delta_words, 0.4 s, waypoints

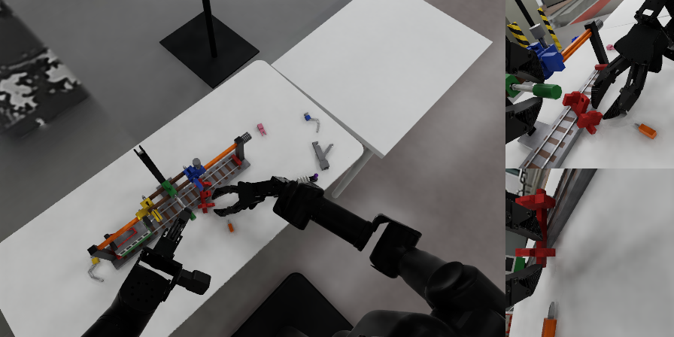R -126 1020 299, -83 55 -5, 18 18 -97, 31. L -193 874 227, 16 60 78, -51 73 -46, 16. Camera 1053, 0 92 39, 100 0 0

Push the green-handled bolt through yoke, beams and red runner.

R left 11 down 11 tipaway 0 close 1 L right 0 close 16
